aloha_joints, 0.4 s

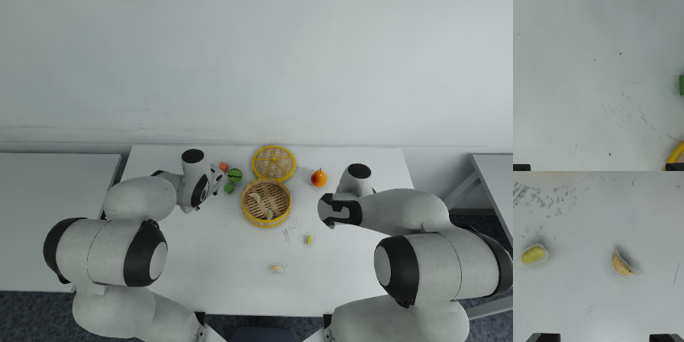R joints 9 -7 -8 -157 -3 149 -3, 393 -289 158, -2 -1 -100, 79 -61 -1, 51. L joints -19 -3 9 -148 2 144 -14, 434 230 177, -1 2 -100, 74 -67 -2, 78. Camera -115 1 1185, 56 3 -83, 2 -100 -2
[-0.328, -0.054, 0.162, -2.580, 0.037, 2.512, -0.247, 1.00, 0.163, -0.114, -0.137, -2.735, -0.050, 2.602, -0.061, 0.65]

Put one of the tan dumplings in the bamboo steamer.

[-0.261, -0.258, 0.221, -2.727, 0.086, 2.470, -0.133, 1.00, 0.174, 0.053, -0.139, -2.657, -0.008, 2.697, -0.352, 0.67]
